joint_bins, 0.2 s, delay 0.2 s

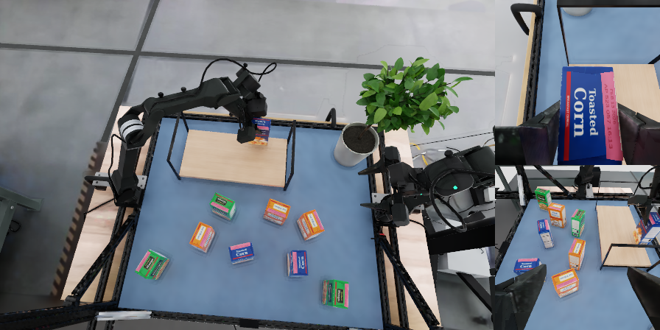R joints 22 43 72 -68 19 14, -22 -264 344, 1 81 -59, 100 -2 0, 80. L joints 36 119 102 -43 21 31, 246 7 167, -2 -61 -79, -100 3 0, 41. Camera -269 26 1016, 39 2 -92, 7 -100 2

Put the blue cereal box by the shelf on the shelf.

128 128 128 128 128 128 255 128 128 124 132 128 128 115
